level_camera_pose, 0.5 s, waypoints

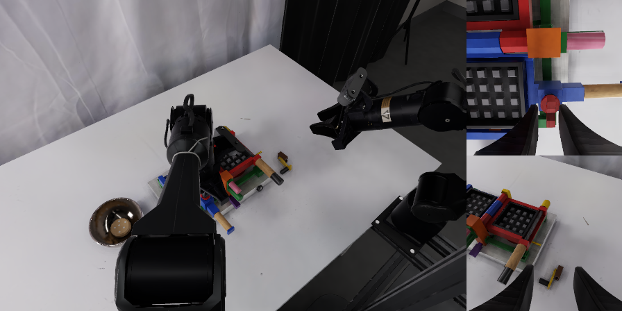R 188 471 452, -67 61 42, 51 -2 86, 36. L -64 570 348, 0 100 6, 60 5 -80, 18. Camera 697, 0 79 61, 100 0 0
R547618363433561542551498586036 L484643337500600506560505420018

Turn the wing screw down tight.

R547618363433561542551498586037 L484646337500600504559503419017
